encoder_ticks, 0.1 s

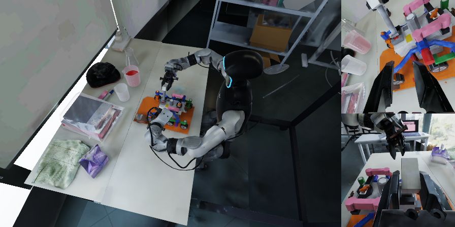R joints -68 -63 74 20 85 -17 65, 331 -57 191, 13 99 -4, 99 -13 0, 20. L joints -82 63 -91 35 -66 -47 -70, 328 84 164, 2 -89 -45, -83 23 -50, 21. Camera 200 532 902, 9 -53 -85, -99 -16 0
1274,1326,2894,2271,3018,1849,2789,20,1116,2763,1007,2445,1300,1519,1256,21

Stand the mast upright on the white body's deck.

1245,1300,2904,2253,2999,1888,2780,0,1116,2763,1007,2445,1300,1519,1256,22
